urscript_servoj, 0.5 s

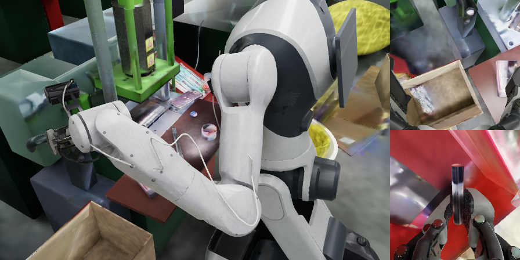R joints -88 -15 55 -105 -57 -3 41, 327 -426 64, 38 -8 -92, 69 -63 34, 12. L joints 101 -53 -144 -121 12 -33 -80, 357 445 419, 76 -30 -58, -40 -92 -4, 121. Camera -201 840 922, 38 -69 -62, -87 -48 1
servoj([-1.5337, -0.2534, 0.9684, -1.8293, -0.9977, -0.0503, 0.7237]) # right
rq_move(229) # right
servoj([1.7623, -0.9193, -2.5206, -2.1117, 0.2053, -0.5754, -1.3980]) # left
rq_move(0) # left

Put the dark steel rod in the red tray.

servoj([-1.5357, -0.4202, 0.9822, -1.6655, -1.1262, -0.1015, 0.6762]) # right
rq_move(202) # right
